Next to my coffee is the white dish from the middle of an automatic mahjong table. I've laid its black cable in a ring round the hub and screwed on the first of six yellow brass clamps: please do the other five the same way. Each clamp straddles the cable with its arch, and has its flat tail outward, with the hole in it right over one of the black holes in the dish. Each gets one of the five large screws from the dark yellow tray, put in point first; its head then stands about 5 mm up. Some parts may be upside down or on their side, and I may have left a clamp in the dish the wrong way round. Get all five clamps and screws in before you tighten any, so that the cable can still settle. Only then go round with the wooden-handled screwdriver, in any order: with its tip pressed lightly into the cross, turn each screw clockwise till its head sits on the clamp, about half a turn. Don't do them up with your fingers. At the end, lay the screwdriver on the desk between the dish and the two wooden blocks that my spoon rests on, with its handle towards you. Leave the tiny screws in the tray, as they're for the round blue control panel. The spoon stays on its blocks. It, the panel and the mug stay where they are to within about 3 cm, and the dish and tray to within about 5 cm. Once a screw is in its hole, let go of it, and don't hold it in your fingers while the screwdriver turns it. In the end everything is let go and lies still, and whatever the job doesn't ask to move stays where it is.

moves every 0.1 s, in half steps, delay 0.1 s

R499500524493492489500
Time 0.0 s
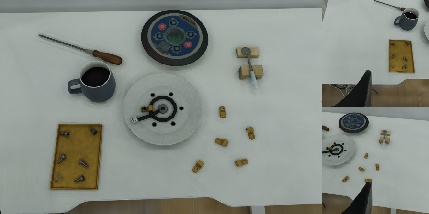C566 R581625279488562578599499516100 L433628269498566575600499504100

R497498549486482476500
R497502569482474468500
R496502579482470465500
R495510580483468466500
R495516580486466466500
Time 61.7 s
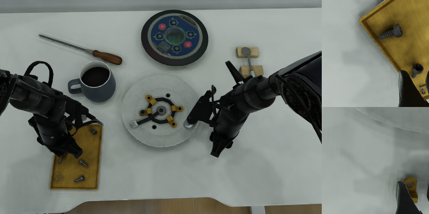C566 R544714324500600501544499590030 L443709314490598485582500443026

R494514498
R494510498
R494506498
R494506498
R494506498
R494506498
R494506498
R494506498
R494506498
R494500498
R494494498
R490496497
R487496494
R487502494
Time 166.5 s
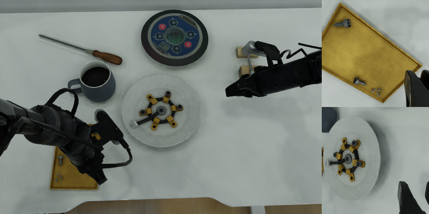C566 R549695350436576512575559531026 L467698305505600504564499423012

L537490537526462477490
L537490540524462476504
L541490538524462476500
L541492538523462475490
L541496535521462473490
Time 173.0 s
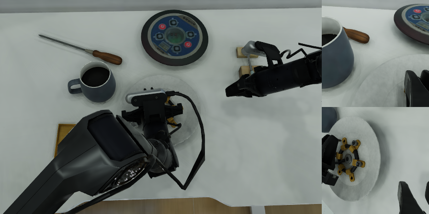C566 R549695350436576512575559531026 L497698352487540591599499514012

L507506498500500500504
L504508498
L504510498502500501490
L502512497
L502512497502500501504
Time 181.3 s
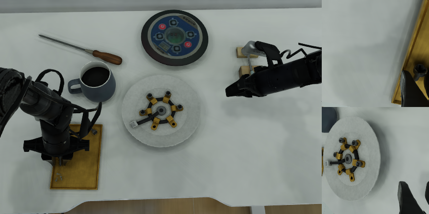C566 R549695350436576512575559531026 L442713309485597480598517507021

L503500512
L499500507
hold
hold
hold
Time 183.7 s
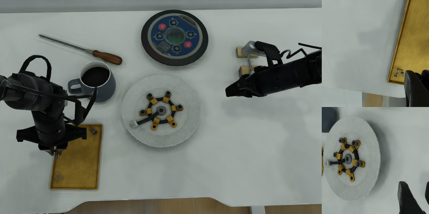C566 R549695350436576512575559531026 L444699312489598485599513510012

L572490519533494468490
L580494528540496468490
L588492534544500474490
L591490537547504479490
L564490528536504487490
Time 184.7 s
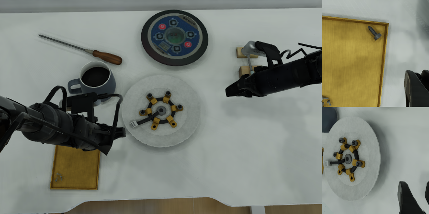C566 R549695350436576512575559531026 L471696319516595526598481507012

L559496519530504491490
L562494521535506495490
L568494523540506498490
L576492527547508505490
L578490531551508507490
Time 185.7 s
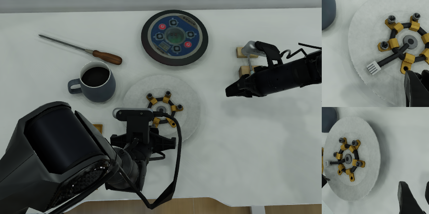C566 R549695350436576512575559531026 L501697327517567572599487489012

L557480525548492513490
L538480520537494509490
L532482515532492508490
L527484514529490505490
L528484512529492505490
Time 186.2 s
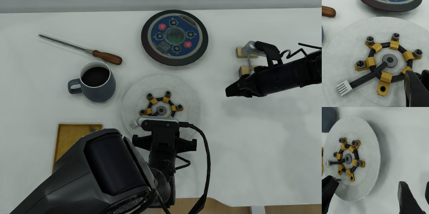C566 R549695350436576512575559531026 L510697331509549586600495492012

L524484509525494504490
L515490507518496504490
L510494503513496503490
L506496502512498502490
L504498501509498502490
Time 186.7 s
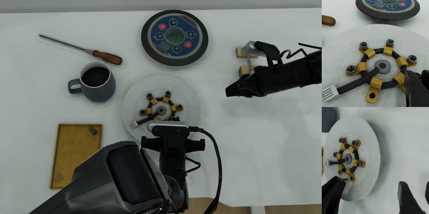C566 R549695350436576512575559531026 L513699332506542591600497495012

L504500501509500502490
L504498501507500501490
L504492501507500501490
L506486499507500501490
L507484501508500499490
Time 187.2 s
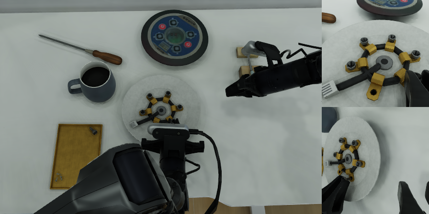C566 R549695350436576512575559531026 L513701332505542591600499495012

L507484501507502501490
L504484501507500501490
L504486501
L503490500
L502494501
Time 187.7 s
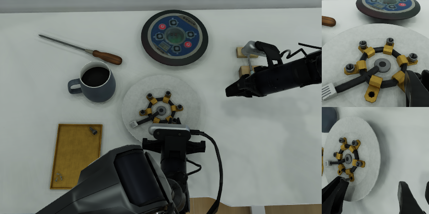C566 R549695350436576512575559531026 L513699332505539592600498495012

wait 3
L497500500
L493502502
L493504502
L494508501
L494512501
L494514501
L496516502
L496516502
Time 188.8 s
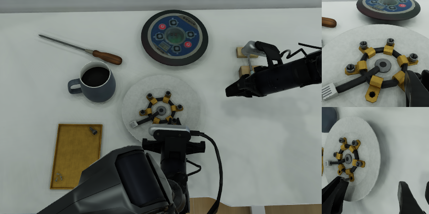C566 R549695350436576512575559531026 L513700332505539592600499495012

L496512502
L496508502
L498506503
L498506503
L498506503
L496504502
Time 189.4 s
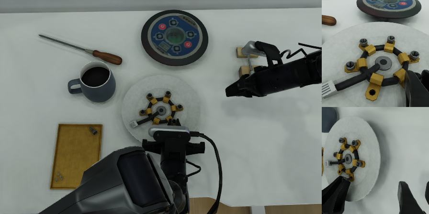C566 R549695350436576512575559531026 L513701332505539592600499495012

L498502503
L499502502
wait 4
L500504500
L500510500
L500508500500500500514
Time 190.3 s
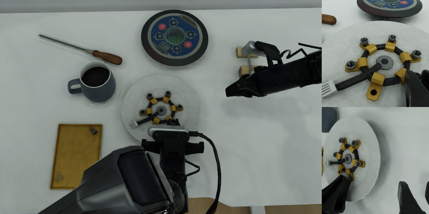C566 R549695350436576512575559531026 L513702332505539592600499495012

L500506500500500500509
L498504499500500500505
hold
hold
hold
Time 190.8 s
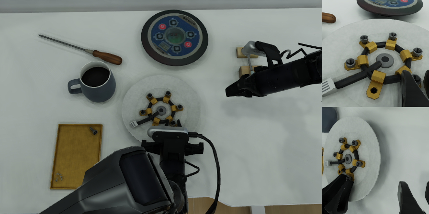C566 R549695350436576512575559531026 L513703332505539592600499495021

hold
L496478499496504505500
L490458500491510511500
L481464498484518520500
L478480498477524525500
L472496496472530529500
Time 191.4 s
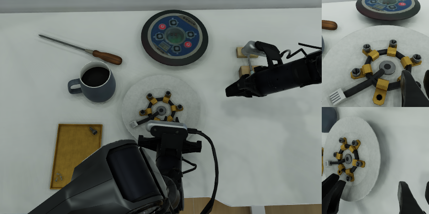C566 R549695350436576512575559531026 L510698332508544589599506488021

L469504494471532530500
L469504494472534529500
L469504494472534529500
L469504491473536527500
L466502491475538529500
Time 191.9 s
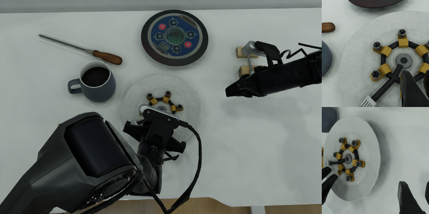C566 R549695350436576512575559531026 L504699333515561578593519468021

L465502490475538529500
L465502490476540527500
L465502490476540527500
L463502489479542527500
L463502489479542527500
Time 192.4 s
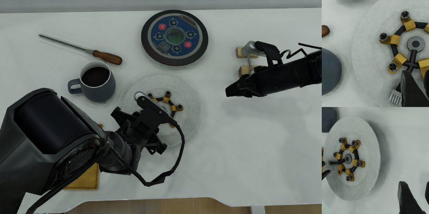C566 R549695350436576512575559531026 L496699333520575563577528442021

L463502486482544526500
L463502486482544526500
L463502486483544528500
L463502486484544526500
L465500490486544527500
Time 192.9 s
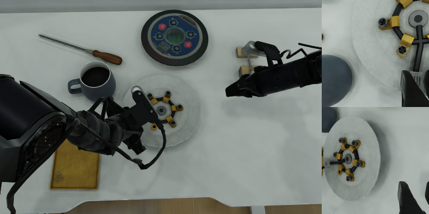C566 R549695350436576512575559531026 L489700332522585547552531420021

L468498492487544526500
L468496495489546524500
L469494494489546524500
L469494494489546524500
L468496495490546523500
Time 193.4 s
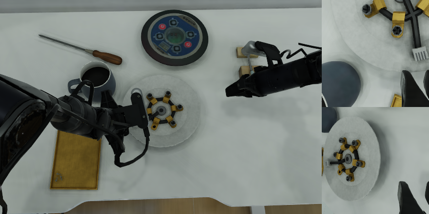C566 R549695350436576512575559531026 L482701331519592534520530407021

L467496494488546521500
L467496494488548518500
L468494492486548517500
L469494491485548516500
L469494491485544516500
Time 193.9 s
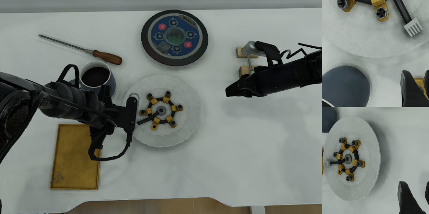C566 R549695350436576512575559531026 L475701331515597521482523404021

L469496491485548516500
L469496488484548518500
L467500487485548519500
L466502485484548520500
L465508483483548522500
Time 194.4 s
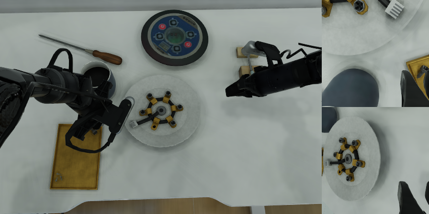C566 R549695350436576512575559531026 L469700332509599511451514414021

L465512483481546521500
L474522484485534516500
L481526485488520511500
L490526487491510505500
L493522487492506504500
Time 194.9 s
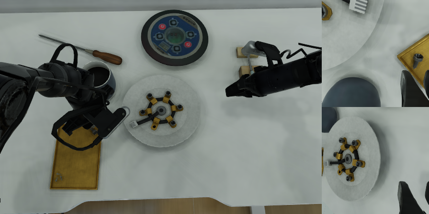C566 R549695350436576512575559531026 L465704331501600504434504425021

L496520489495506503500
L496518492496504502500
L495518493496504502500
L497514495
L497508495
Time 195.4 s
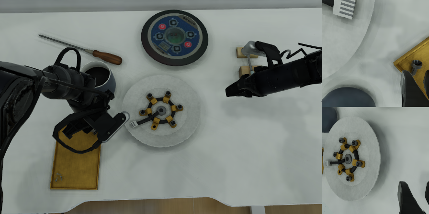C566 R549695350436576512575559531026 L464708330500600502432501426021

L498504493
L499502494
L498502493
L498502493
L497502495
L498500496
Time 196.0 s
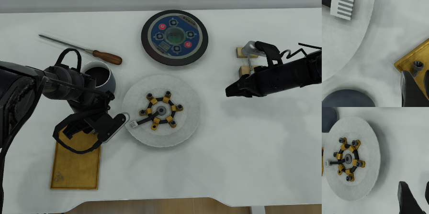C566 R549695350436576512575559531026 L464709330500600502432501427021

hold
hold
L499506489499502502500
L498510483
L498514480499504502500
L497512485
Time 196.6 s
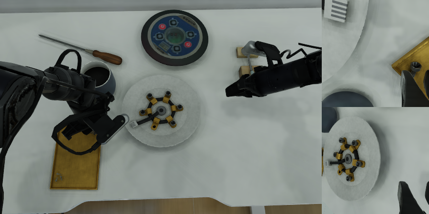C566 R549695350436576512575559531026 L464709328499600500431500428021

L499514489
L502516491
L501514493
L501514493
L501516493
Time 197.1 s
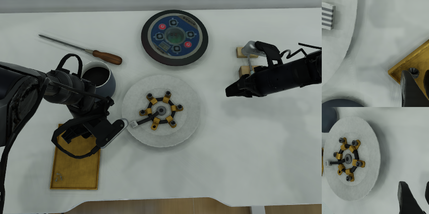C566 R549695350436576512575559531026 L463712327499600501430500428021

L502512494
L501508496
L501504496
L502502497
L501502496
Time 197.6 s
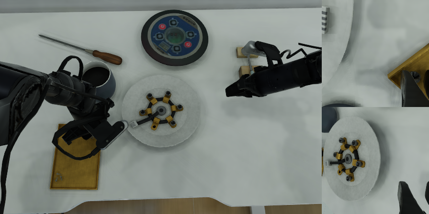C566 R549695350436576512575559531026 L463713327499600501430500429021

L501502496
L501502496
L501502496
L502502497
hold
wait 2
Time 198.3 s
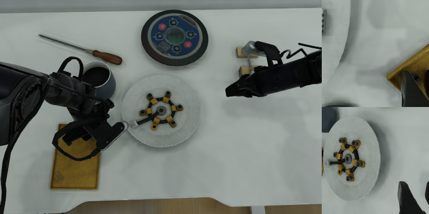C566 R549695349436576512575559531026 L464713327499600500430500428021

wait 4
L500500500500500500479
L500502500500500500479
L500500500500500500488
L500500500500500500488
L500502500500500500488
L489492494
L477484490
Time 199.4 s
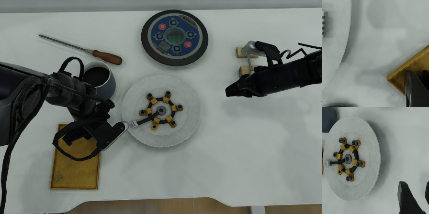C566 R549695349436576512575559531026 L464713327499600501430500428012

L474490487
L478494493
L482498501
L486498504
L489496504
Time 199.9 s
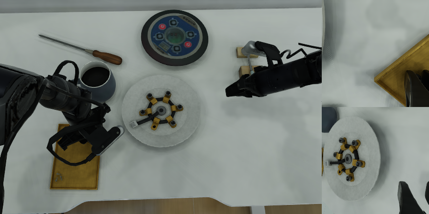C566 R549695349436576512575559531026 L461713324499600500430499429012

L489496504
L490496503
L490496503
L490496503
L493496502
L496498502
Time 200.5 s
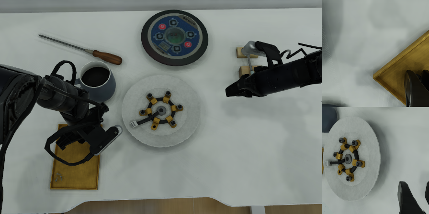C566 R549695349436576512575559531026 L460713324499600501430500428012

hold
hold
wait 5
L502498501502500501516
L502498501502500501516
L500500500500500500512
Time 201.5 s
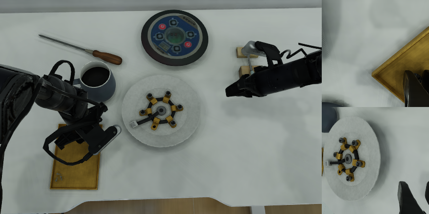C566 R549695349436576512575559531026 L459713324499600501430500429026

hold
hold
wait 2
L500486500500498503500
L500470500501500506500
L500472500507500513500
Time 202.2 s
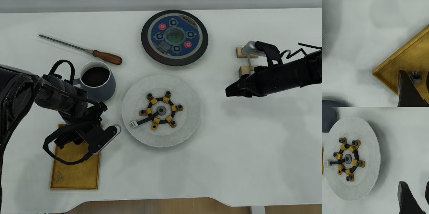C566 R549695349436576512575559531026 L459712325499600502430500428027

L501484498509502520500
L502496497514502524500
L503498500517502524500
L502498501521500519500
L503498505523500516500
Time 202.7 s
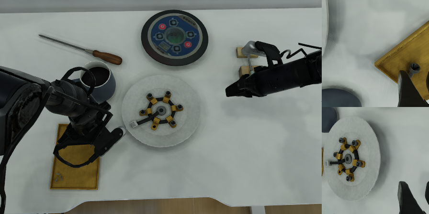C566 R549695349436576512575559531026 L460709325485598512430498428027

L502500504515500510500
L505498507509502505500
L503500502
hold
hold
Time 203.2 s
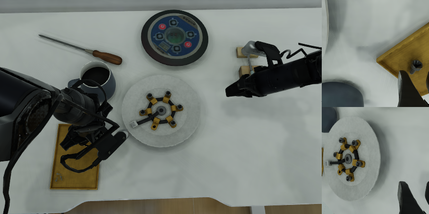C566 R549695349436576512575559531026 L459709326481597519431501428027

hold
hold
hold
hold
hold
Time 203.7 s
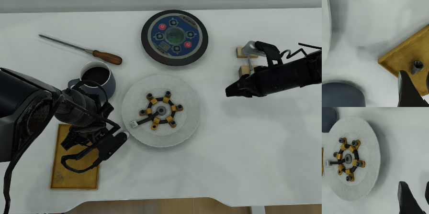C566 R549695349436576512575559531026 L460709326482596519430501429027

hold
L495508496
L491514493500502500500
L492516491
L493520492
L495522496
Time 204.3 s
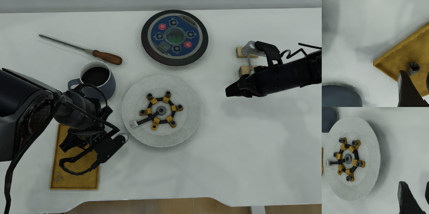C566 R549695349436576512575559531026 L459711325481596520429500430027

L497516498498500499500
L497516500
L497516500
L499514502
L499510504
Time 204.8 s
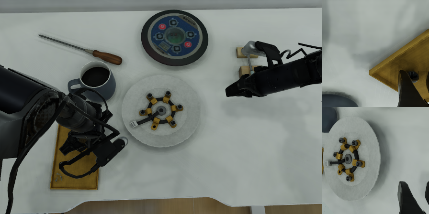C566 R549695349436576512575559531026 L458714324480596519428499430027

L501506506
L502504507
L502502507
L501502506
L502502504
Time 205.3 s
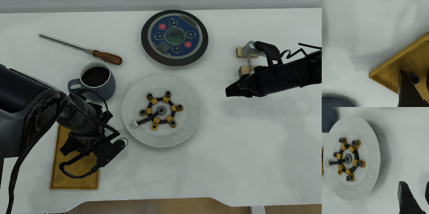C566 R549695349436576512575559531026 L459714324481596519428499430027

L502502504
hold
hold
hold
hold
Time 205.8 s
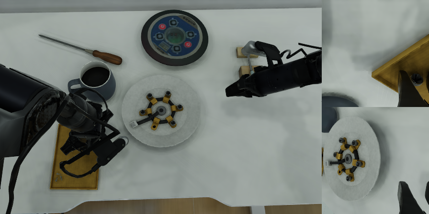C566 R549695349436576512575559531026 L459714325481596519429500430027

hold
hold
L498500499
L498500499500500500480
L498500499500500500480
L498500499500500500491
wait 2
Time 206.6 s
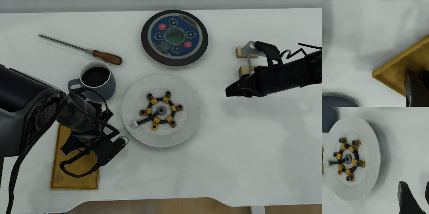C566 R549695349436576512575559531026 L459714325482596519429500430012

hold
L500456497
L499412494
L501396496500494497490
L502404497501486493490
L508442493500476484490
L513470493500468477490
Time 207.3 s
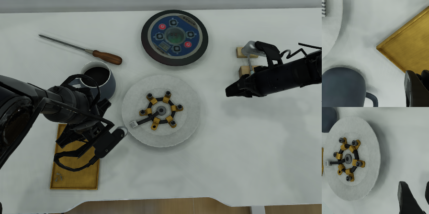C566 R549695349436576512575559531026 L461699325486597519432505427012

L517486495503462474490
L521490499505460471490
L526490506506458469490
L528490507506458469490
L528490507508456471490
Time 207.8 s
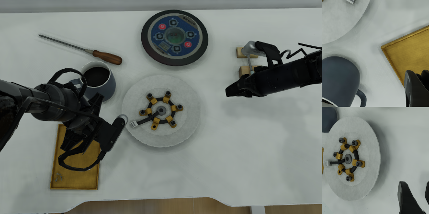C566 R549695349436576512575559531026 L463698324498598518456515411012

L528490507510456472490
L531490506510454472490
L529488508508454471490
L531488509508454471490
L531488509508454471490
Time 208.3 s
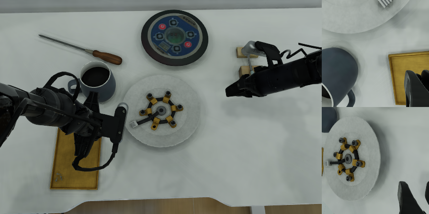C566 R549695349436576512575559531026 L468698325509597523487524404012

L531488509508454471490
L530488511506456469490
L532488508504456470490
L535488507502458468490
L536490506502460468490
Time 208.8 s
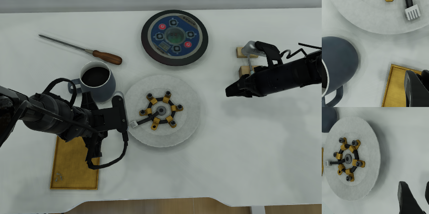C566 R549695349436576512575559531026 L473697327518594530524526406012

L537492504502460468490
L536494503504460470490
L536496503502458468490
L536496503504458470490
L537496504505456471490
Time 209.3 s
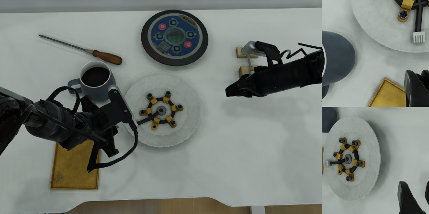C566 R549695349436576512575559531026 L478697327527588538553519417012

L539496505507456472490
L539496505508456473490
L541494507511456476490
L541494507513454477490
L539492508517454478490
